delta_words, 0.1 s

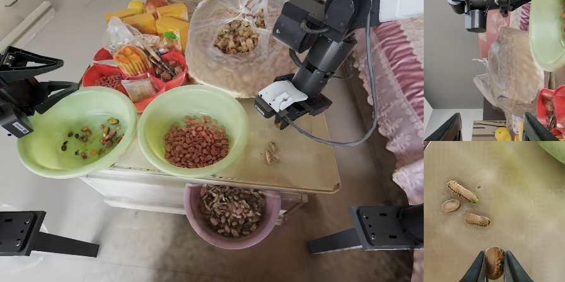R 160 368 281, -21 96 -16, -55 2 83, 15. L -261 253 291, 97 0 25, 0 100 -2, 48. Camera 437, 1 85 53, 100 -1 0

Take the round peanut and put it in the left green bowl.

R left 2 up 10 tipaway 0 close 2 L tipaway 0 open 1
